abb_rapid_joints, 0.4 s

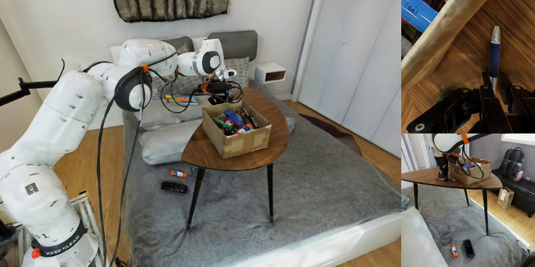R joints 12 46 4 -61 -17 109 -5, 764 150 16, 10 -21 -97, -44 87 -23, 10. Camera 138 -533 552, 47 66 -58, 81 -58 -1
MoveAbsJ [12.4,45.7,4.4,-60.6,-16.5,109.3,-5.4], vmax, fine, tool0;
g_MoveTo 10.1;

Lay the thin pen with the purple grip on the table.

MoveAbsJ [12.5,45.2,4.4,-61.2,-16.6,109.4,-5.0], vmax, fine, tool0;
g_MoveTo 0.0;
